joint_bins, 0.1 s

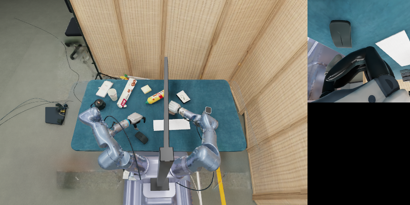R joints 61 -100 -9 -41 -89 44 0, 509 -115 37, 0 1 -100, 48 88 1, 69, tips -26 87 121, -39 145 132, -35 80 77, -48 80 63, -63 77 56. L joints -60 -75 20 -99 68 60 -2, 331 145 104, -36 -47 -81, 80 -60 -1, 67, tips 16 87 121, 33 143 134, 34 76 83, 44 79 65, 61 78 58. Camera -173 17 1266, 52 3 -85, 4 -100 -1

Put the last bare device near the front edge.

127 121 125 140 125 130 135 182 128 128 128 128 128 128 128 128 128 128 128 128 128 128 128 128 128 128 128 128 128 128 181 128 128 128 128 128 128 128 128 128 128 128 128 128 128 128
